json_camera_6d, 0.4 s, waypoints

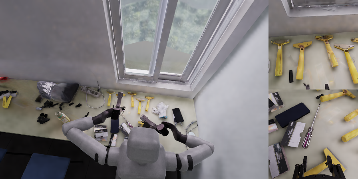R 64 314 1228, -59 4 80, 56 -70 45, 47. L -119 163 1285, 9 -9 99, 99 13 -7, 37. Camera 1328, 1 -54 -84
{"right": {"position": [0.064, 0.314, 1.228], "rotation": [-0.579, -0.717, -0.387, 0.559, -0.695, 0.452], "gripper": 0.047}, "left": {"position": [-0.119, 0.163, 1.285], "rotation": [0.122, -0.988, -0.095, 0.989, 0.129, -0.074], "gripper": 0.037}}

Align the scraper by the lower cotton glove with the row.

{"right": {"position": [0.086, 0.272, 1.277], "rotation": [-0.383, -0.912, -0.144, 0.830, -0.408, 0.379], "gripper": 0.040}, "left": {"position": [-0.119, 0.163, 1.285], "rotation": [0.121, -0.988, -0.096, 0.989, 0.128, -0.075], "gripper": 0.038}}
